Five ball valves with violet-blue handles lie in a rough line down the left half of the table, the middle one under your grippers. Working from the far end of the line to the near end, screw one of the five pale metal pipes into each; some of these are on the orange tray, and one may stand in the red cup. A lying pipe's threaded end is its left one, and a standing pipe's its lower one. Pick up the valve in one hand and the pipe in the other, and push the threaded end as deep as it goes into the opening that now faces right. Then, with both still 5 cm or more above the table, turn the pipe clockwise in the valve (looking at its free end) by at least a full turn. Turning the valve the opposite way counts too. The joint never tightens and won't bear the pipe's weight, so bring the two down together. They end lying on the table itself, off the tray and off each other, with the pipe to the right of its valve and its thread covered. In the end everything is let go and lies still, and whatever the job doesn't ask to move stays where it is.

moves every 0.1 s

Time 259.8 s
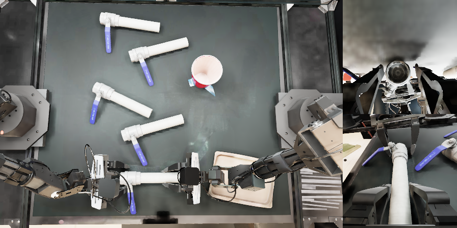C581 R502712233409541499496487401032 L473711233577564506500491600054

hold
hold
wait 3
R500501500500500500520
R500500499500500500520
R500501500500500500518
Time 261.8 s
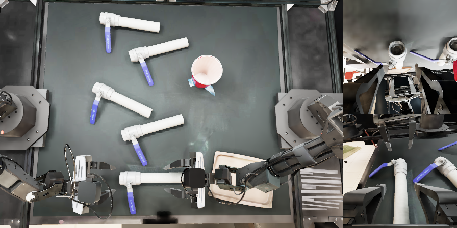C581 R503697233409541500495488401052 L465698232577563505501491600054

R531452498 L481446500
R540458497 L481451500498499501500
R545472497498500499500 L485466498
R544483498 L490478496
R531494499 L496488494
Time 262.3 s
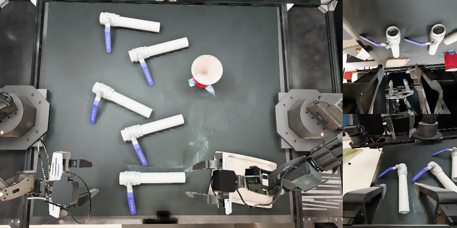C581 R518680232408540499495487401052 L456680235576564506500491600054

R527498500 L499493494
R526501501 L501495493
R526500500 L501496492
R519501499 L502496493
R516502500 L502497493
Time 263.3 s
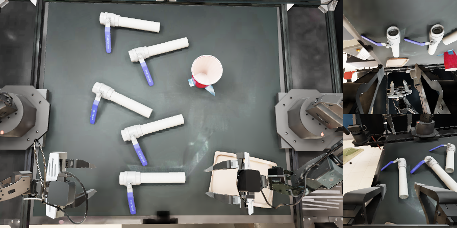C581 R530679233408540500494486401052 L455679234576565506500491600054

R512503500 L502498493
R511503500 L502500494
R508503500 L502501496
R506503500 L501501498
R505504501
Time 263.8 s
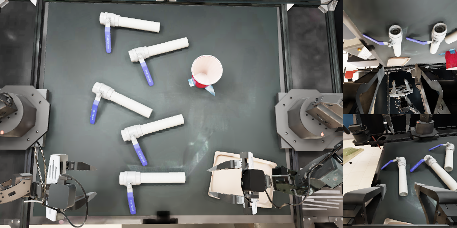C581 R533679233408540500494486401052 L456678233577564505500491600054

R504503500
R504503500
R504503500
R503503500
R502502499
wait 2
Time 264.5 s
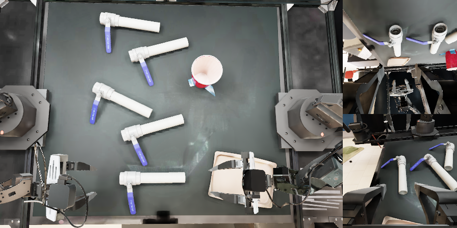C581 R534680233409541499495487401052 L456678233577564505500491600054

hold
hold
hold
hold
hold
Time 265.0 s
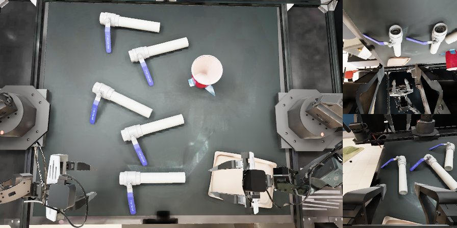C581 R534679233409540499495487401052 L456678233577564505500491600054

hold
hold
hold
hold
hold
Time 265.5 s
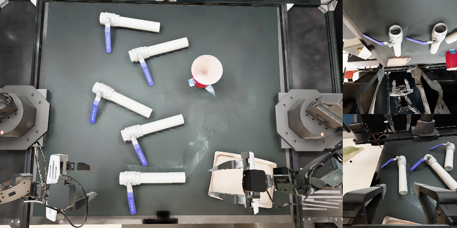C581 R534679233409540499495487401052 L456678233577564505500491600054

done
